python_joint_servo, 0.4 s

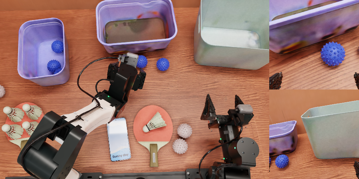R joints -7 1 0 -1 -8 9, 242 -258 183, 100 0 -3, -1 -99 -16, 93. L joints -33 99 46 19 -18 -5, 404 42 105, 83 -18 -53, -27 -96 -9, 81. Camera 20 34 893, 35 -1 -94, -3 -100 0
right.servo_j([-0.119, 0.016, -0.005, -0.023, -0.139, 0.153])
right.gripper.move(0.093)
left.servo_j([-0.581, 1.730, 0.798, 0.334, -0.308, -0.093])
left.gripper.move(0.081)

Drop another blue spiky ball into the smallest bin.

left.servo_j([-0.637, 1.824, 0.792, 0.417, -0.348, -0.072])
left.gripper.move(0.082)
